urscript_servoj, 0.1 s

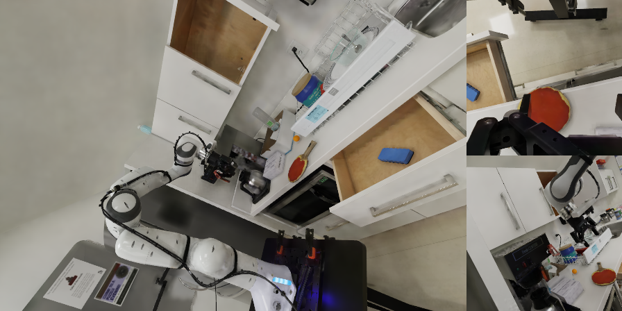R joints 3 -10 16 -123 -6 100 21, 421 115 305, -18 -21 -96, 1 98 -22, 88. Camera -12 -769 512, 50 85 -16, 31 -34 -89
servoj([0.0484, -0.1776, 0.2854, -2.1480, -0.1061, 1.7426, 0.3591])
rq_move(0)

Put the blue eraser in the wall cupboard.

servoj([0.0284, -0.1728, 0.2563, -2.1785, -0.0959, 1.7799, 0.3859])
